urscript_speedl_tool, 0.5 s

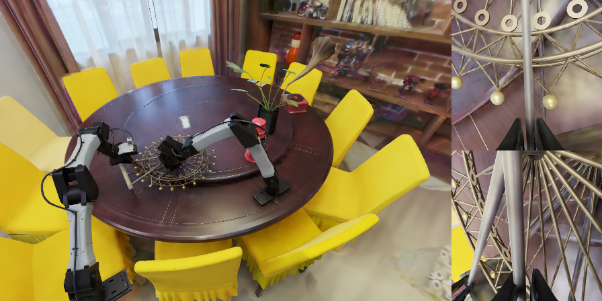R -308 735 759, -62 66 42, 52 75 -41, 10. L -470 718 758, 38 86 34, 25 26 -93, 11. Camera 861, 0 65 76, 100 0 0

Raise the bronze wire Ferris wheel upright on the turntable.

speedl(in_tool([0.001, 0.001, 0.001, -0.01, 0.00, 0.00]), a=5) # right
rq_move(255) # right
speedl(in_tool([0.001, 0.001, -0.001, 0.01, 0.01, -0.01]), a=5) # left
rq_move(255) # left
